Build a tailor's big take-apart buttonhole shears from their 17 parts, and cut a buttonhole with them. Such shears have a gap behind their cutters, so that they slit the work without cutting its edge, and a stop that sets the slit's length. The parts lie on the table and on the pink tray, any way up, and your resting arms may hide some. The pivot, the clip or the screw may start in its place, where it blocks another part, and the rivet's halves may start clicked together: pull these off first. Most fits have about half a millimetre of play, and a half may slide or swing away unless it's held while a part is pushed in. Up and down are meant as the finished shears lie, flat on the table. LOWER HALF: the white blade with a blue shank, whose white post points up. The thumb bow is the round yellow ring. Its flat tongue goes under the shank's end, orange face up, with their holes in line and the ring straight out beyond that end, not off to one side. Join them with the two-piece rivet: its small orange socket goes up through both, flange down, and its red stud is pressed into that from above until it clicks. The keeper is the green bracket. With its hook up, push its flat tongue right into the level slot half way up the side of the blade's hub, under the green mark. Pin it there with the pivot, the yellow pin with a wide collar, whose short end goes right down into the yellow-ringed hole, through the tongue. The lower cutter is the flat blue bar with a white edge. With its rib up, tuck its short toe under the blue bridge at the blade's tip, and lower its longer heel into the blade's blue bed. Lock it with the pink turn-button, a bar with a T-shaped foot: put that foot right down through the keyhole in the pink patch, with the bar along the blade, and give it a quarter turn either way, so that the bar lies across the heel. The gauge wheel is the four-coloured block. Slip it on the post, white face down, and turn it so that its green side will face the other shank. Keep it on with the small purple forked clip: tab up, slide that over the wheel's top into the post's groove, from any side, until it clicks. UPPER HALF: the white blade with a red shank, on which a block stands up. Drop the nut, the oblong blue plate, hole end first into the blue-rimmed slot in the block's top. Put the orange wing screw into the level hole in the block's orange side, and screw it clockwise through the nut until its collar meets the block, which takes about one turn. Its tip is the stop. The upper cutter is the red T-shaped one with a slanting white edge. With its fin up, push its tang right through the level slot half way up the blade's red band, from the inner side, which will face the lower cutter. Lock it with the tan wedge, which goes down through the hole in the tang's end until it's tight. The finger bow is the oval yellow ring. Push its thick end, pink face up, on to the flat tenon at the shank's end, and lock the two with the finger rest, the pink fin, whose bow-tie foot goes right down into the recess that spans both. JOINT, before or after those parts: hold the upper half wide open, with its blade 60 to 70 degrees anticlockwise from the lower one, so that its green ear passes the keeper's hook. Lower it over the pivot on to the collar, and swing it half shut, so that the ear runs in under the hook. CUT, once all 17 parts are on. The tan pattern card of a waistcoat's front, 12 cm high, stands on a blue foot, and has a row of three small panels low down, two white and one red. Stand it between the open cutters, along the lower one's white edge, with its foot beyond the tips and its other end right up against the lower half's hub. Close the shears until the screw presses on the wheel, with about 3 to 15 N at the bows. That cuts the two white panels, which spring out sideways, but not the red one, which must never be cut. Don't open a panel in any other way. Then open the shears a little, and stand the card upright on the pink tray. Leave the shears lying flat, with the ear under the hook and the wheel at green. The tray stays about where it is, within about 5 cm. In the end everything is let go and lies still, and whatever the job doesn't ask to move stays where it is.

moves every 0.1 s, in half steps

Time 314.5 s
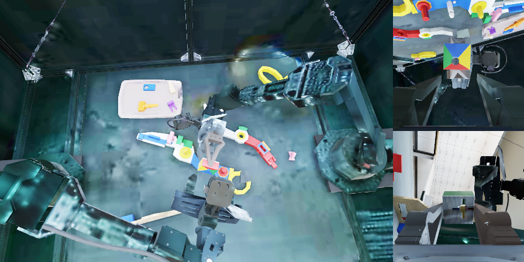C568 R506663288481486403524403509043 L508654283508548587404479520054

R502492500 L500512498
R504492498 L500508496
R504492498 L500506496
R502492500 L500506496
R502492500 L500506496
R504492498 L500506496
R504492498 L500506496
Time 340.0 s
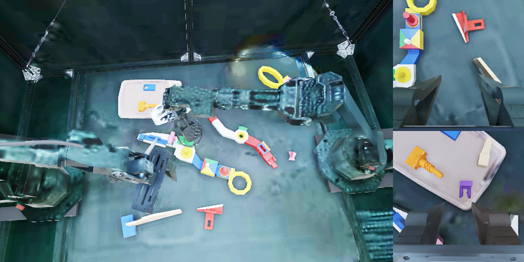C568 R478688346484594529584498554042 L483669277534593489471499404054

R484494563503502508500 L501498494
R482492542503502506500 L501498494
R485496527503502506500 L501496494
R486502515501500506500 L500496496
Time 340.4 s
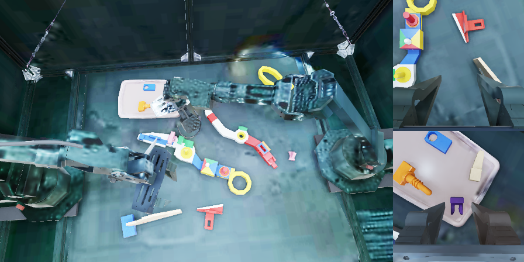C568 R478692353484594529585498553042 L483669277534593489471499404054

R487502513501500506500 L501498494
R489502511501500506500 L501498494
R491496509501502506500 L501496494
R491496509501502506500 L500496496
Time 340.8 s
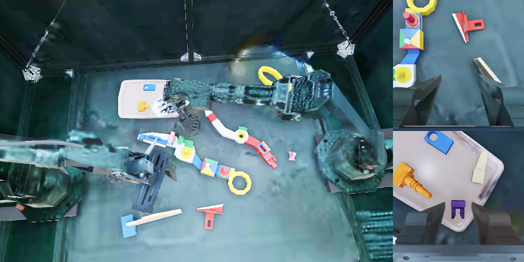C568 R477694354483594529584499554042 L483669277534593489471499404054

R493500507 L500498496
R493502505 L500496496
R496506504 L500496496
R495498506 L501496494
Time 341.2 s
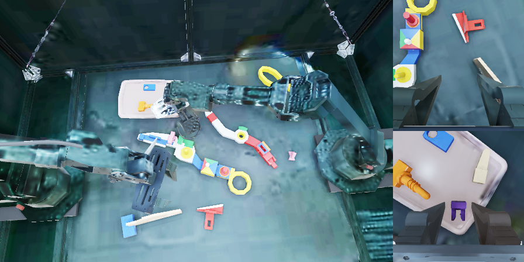C568 R477696353483594529584499554042 L483669277534593489471499404054

R495494506 L501498494
R495490506 L501498494
R495490506 L501498494
R495490506 L501498494
R495488506 L501498494
R495488506 L501498494
R495490506 L501498494
R495490506 L501496494
R495490506 L501498494
R495488506 L500498496
R495490506 L500498496
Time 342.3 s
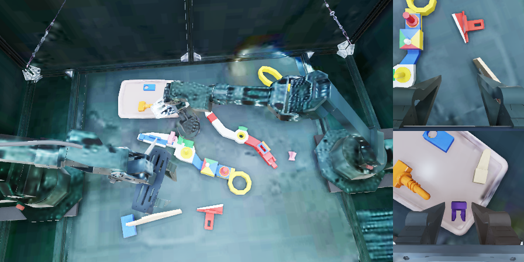C568 R477697354483594529584499554042 L483669277534593489471499404054

R495490506 L500498496
R496490504 L500498496
R496492504 L500496496
R496492504 L500498496
R496492504 L502498496
R496490504
R496490504 L500498496
R496490504 L500498496
R496492504
R496492504
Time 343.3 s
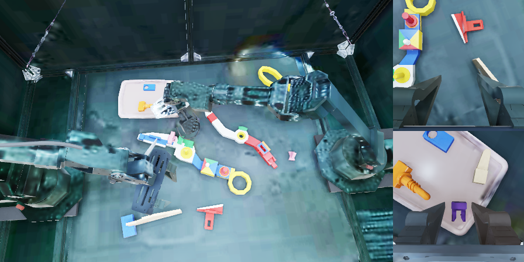C568 R477697354483594529584499554042 L483669277534593489471499404054

R493490507
R491488509
R491490509502500504468
R493490509502502504468
R493488507502500504480
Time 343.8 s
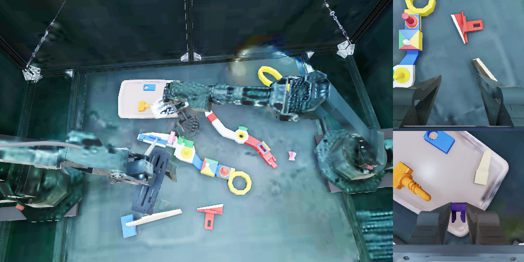C568 R476697354482594529584500554021 L483669277534593489471499404054

R495490508502500502489
R495488508502502502489
R495488508502502504490
R495490506
R495490506
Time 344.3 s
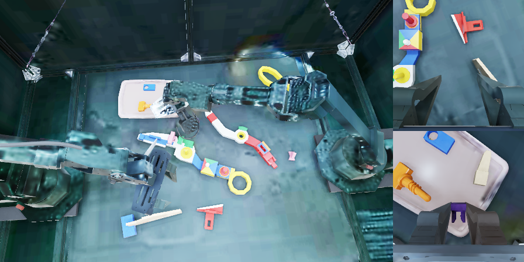C568 R476697354482594529584500553021 L483669277534593489471499404054

R495488506
R496488504
R496488504
R496490504
R496488504
R496488504
R496488504
R496490504
R496490504
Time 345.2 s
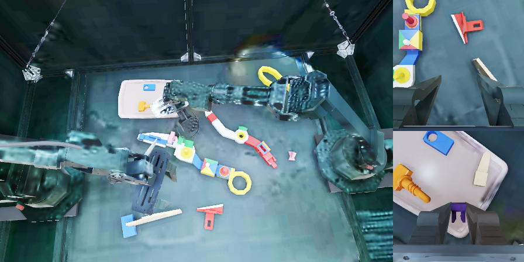C568 R476697354482594529585500553021 L483669277534593489471499404054

R498490504
R498490502
R498492502
R496492502
R498492502
R498490502
R498492502
R496492502
R498492502
R498490502
R498492502
R498492502
R504472498
R511452495502498500490
R532444485502496502490 L475502506500500500460
R549446477502492502490 L451504511502500500460
R566454469502490504490 L417506524502504502460
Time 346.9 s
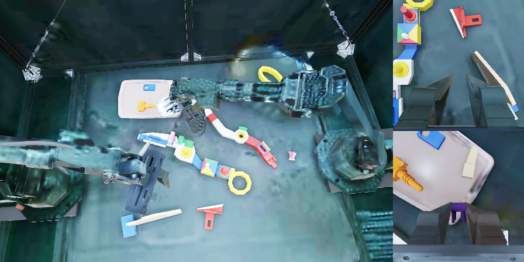C568 R482692353483594529584499554021 L480669277535593489472499404022

R578462464500490502490 L396512538502506502478
R587466455500486504490 L404520569502508504495
R592470447502484502490 L421528588501508506500
R599472436502482502490 L484532601499508506500
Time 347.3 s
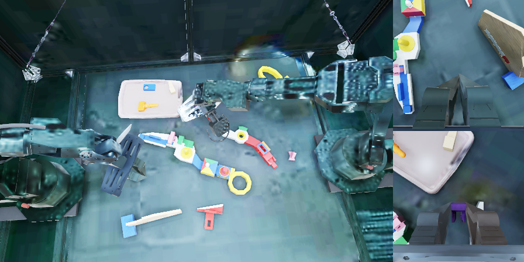C568 R499687346480594528580499559021 L464672289533594489464501407000

R605476432500480502490 L536534598497508506500
R608478425500476502490 L582532585498506504500
R613482421500474500490 L603528573498504500500
R608486409500470500490 L612530560498506500500
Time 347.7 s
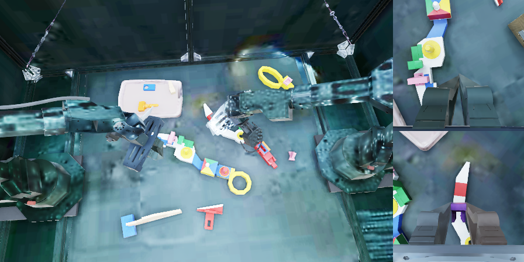C568 R519683334476594525572500569021 L477677303530594486460499408000

R603488400500466498490 L615530556
R574488385500458498490 L592534540
R547488372500452498490 L570538527500504498500
R484494382500452498490 L539540516
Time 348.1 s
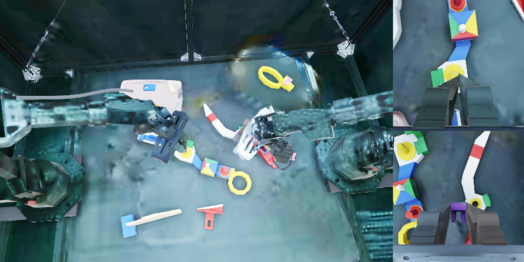C568 R530680317471594520556500583021 L491683309530594485459499409000

R432498397500454498490 L515538508
R391506426500462498490 L503532506
R371510447500470498490 L495528508
R371518467500478498490 L491522505
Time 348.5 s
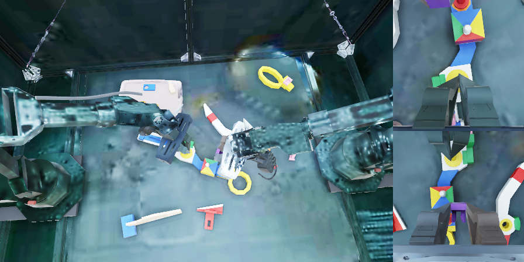C568 R512680303468594512533500594021 L493688310532594485458500409000

R376526477500482498490 L491514505
R415536485500488500490 L492512503
R451546491 L492512503
R476532496 L492510503
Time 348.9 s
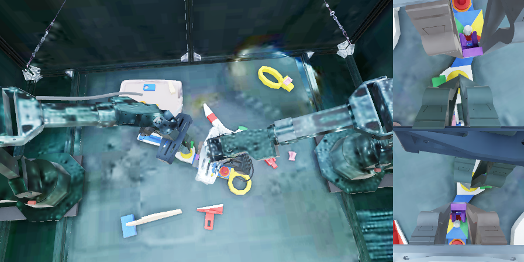C568 R499686301468594510527500596021 L494689310532594485458500409000

R486516497 L492510503
R490504497 L492510503
R492502497 L492510503
R492500497 L492510503
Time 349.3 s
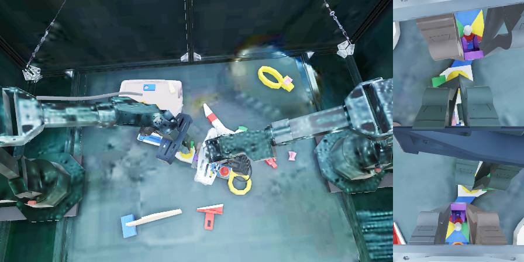C568 R498687301467594509527500596021 L494689310532594485458500409000

R494502497 L492510503
R496502498 L491508505
L491508505
L493508505
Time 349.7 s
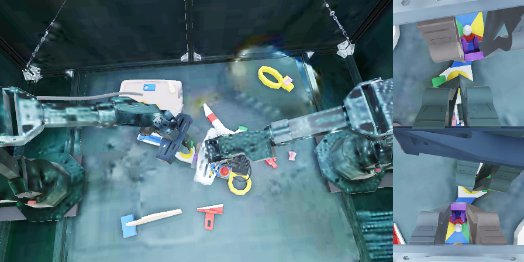C568 R498687301467594509527500596021 L494689310532593485458500409000

L494508503
L493508505
L493506505
L493506505
L494506503
L493506505
L493506505
L493506505
L493506505
R500506498 L493506505
R504512496 L493506505
R506516497 L493506505
R511518495 L493506505
R513518495 L493506505
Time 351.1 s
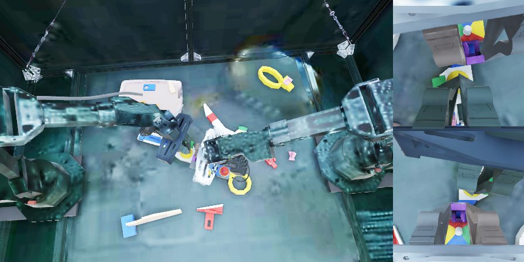C568 R497688301466593509526500596021 L494689310532593485458500409000

R513514495 L494506503
R513512495 L493506505
R513510495 L493508505
R513510495 L493506505
R513510495 L493506505
R513510495 L493506505
R513510495 L493506505
R511510495 L493508505
R511510495 L493506505
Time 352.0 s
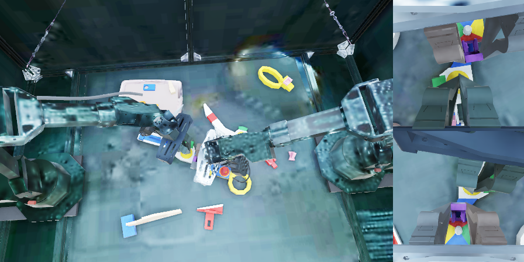C568 R497689301466594509526500596021 L494689310532593485458500409000

R509506495 L493508505
R508506497 L493506505
R508506497 L493506505
R506504497 L493506505
R506504497 L493506505
R504504496 L493506505
R504504498 L493506505
R504504498 L493506505
R504502498 L493506505
R504504498 L493506505
R502504498 L493506505
L493506505
R504502498 L493506505
R504502498 L493506505
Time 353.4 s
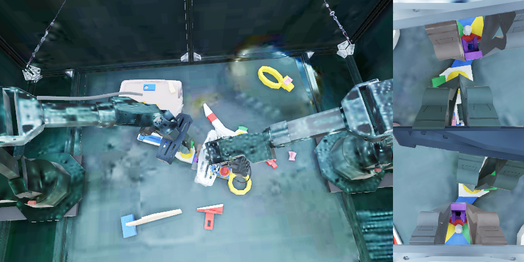C568 R498690301467594509526500596021 L494689310532593485458500409000

L493506505
L493506505
L493506505
R504498498 L493506505
R508498497 L493506505
R508502497 L493506505
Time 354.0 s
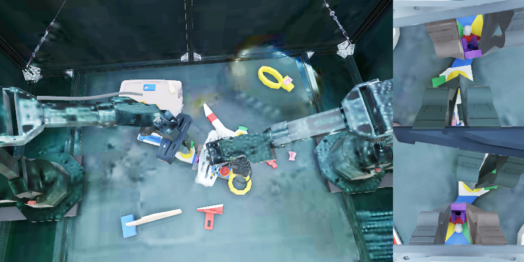C568 R499690300467594510527500596021 L494689310532593485458500409000

R508506499 L493506505
R508506497 L493506505
R504504496 L493506505
R504504498 L493506505
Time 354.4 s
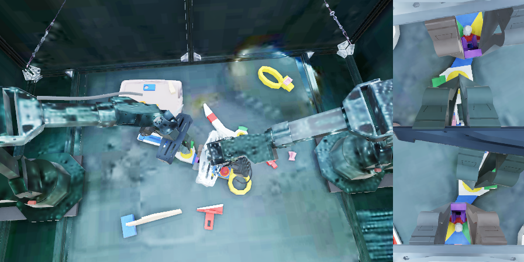C568 R499690300466594510527500596021 L494689310532593485458500409000

R504504498 L493506505
R504504498 L493506505
R506504499 L493506505
R506504499 L493506505
R506504499 L493506505
R504502498 L493506505
R504504498 L493506505
R504502498 L493506505
R504502498 L493506505
R504502498 L493506505
R504502498 L493506505
R504502498 L493506505
R504504498 L493506505
R504504498 L493506505
R506506499 L493506505
R508506497 L493506505
R506506499 L493506505
R504506498 L493506505
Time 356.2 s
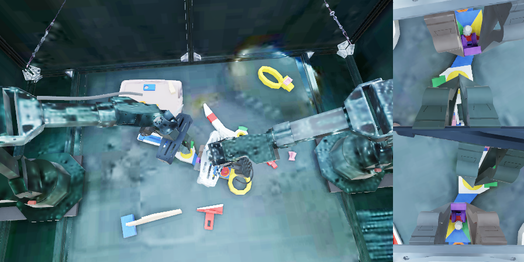C568 R500690300466594509527500596021 L494689310532593485458500409000

R502506498 L493506505
R502506498 L493506505
R502506498 L493506505
R502504498 L493506505
R502506498 L493506505
R502504498 L493506505
R502504498 L493506505
R502506498 L493506505
R502506500 L493506505
R502506498 L493506505
R502504498 L493506505
R502504498 L493506505
R502504498 L493506505
R504510498 L493506505
R504516498 L493506505
R504514498 L493506505
R504512498 L493506505
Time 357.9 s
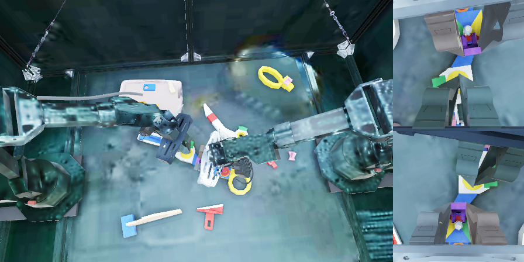C568 R500690300465593510526500596021 L494689310532593485458500409000

R504512498 L493506505
R504512498 L493506505
R506512499 L493506505
R504512498 L493506505
R504512498 L493506505
R504512498 L493506505
R504512498 L493506505
R504512498 L493506505
R504512498 L493506505
R504512498 L493506505
R504512498 L493506505
R504512498 L493506505
R504512498 L493506505
R502504498 L493506505
R500498498500500500490 L493506505
R506498497 L493506505
R515500495 L493506505
R513500495 L493506505
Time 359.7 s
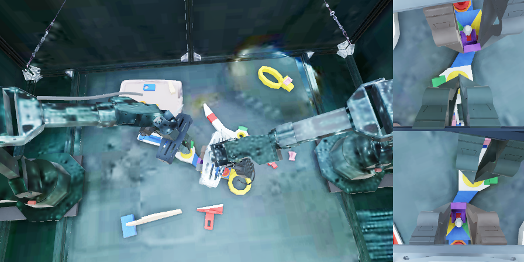C568 R501691300465593510527500596021 L494689310532593485458500409000

R513500495 L493506505
R513500495 L493506505
R513500495 L493506505
R513500493 L493506505
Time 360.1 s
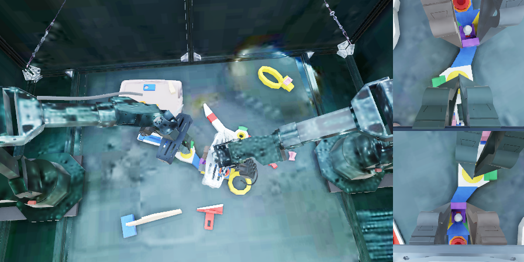C568 R503690300465593510527500596021 L494689310532593485458500409000

R515504489 L493506505
R515502489 L493506505
R513502489 L493506505
R511504489 L491506505
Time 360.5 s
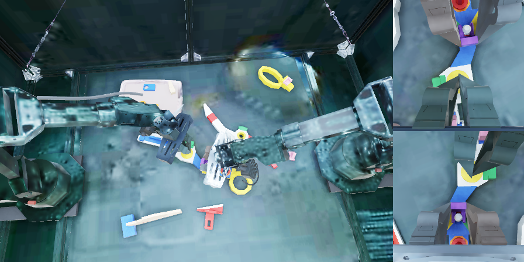C568 R504690300464593510527500596021 L494689309533593485458500409000

R509504489 L491508505
R507502489 L491506505
R509502489 L491508505
R509504489 L491508505
R509504489 L491508505
R509504489 L491508505
R509504489 L491508505
R509504489 L491508505
R509504489 L491508505
R509504489 L491508505
R509504489 L491508505
R509504489 L491508505
R509504489 L491508505
R513504487 L491508505
R516506486 L491508505
R518508482 L491508505
R520506482 L489508505
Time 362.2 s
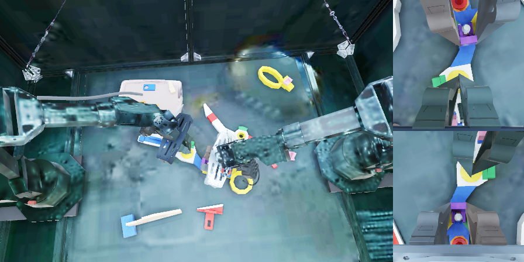C568 R504690300463593510527500596021 L494689309533593485458500409000

R520508480 L489508505
R516506482 L489508505
R516508482 L489508505
R514506479 L489508505
R514508479 L489508505
R514508479 L489508505
R514508479 L487508507
R514508481 L489508505
R514508479 L489508505
R514508479 L489508505
R514508479 L487510507
R514508479 L487510505
R514508481 L489508505
R514508479 L489508505
R514508481 L489508505
R514508481 L487510507
R514508479 L487508507
R510506485 L489508505
R507504491500498498490 L489508505
R503502494 L489508505
R500502500500500500490 L487510505
R498500500 L487508507
R500502500 L489508505
L489508505
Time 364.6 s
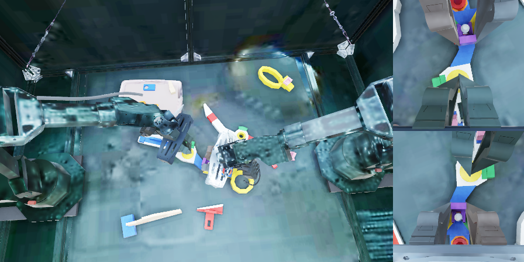C568 R505690300463592511527500596021 L494689309533593485458500409000

R500502500500502498514 L489508507
R500502500500502498506 L487508507
L489508505
L487508507
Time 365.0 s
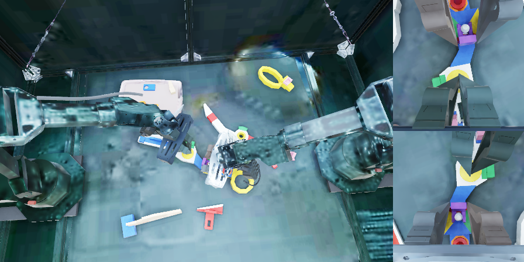C568 R505690300463592511528500596028 L494689309533593485458500409000

L487508507
L489508505
L489508505
L489508507
R500498500 L489508507
R500492500 L489508505
R502494500 L487510505
R500494500 L489508505
R500494500 L489508505
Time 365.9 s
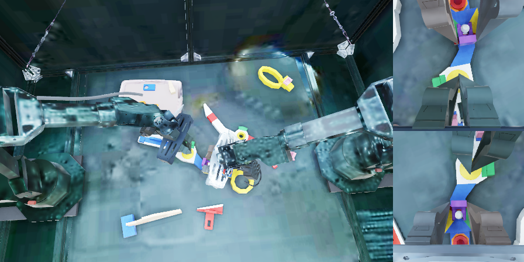C568 R506690300465593511528499596028 L494689309533593485458500409000

R496496502 L487510507
R496494504 L489508505
R496494502 L487508507
R496494502 L489508505
R494494501 L489508505
R496496502 L489508505
R496494502 L489508505
R496494502 L489508507
R494496501 L489508505
R496496502 L489508505
R494494501 L489508507
R496496502 L489508505
R500486498500500502508 L496490502500500502500
R505474494500500500508 L502472496500502500500
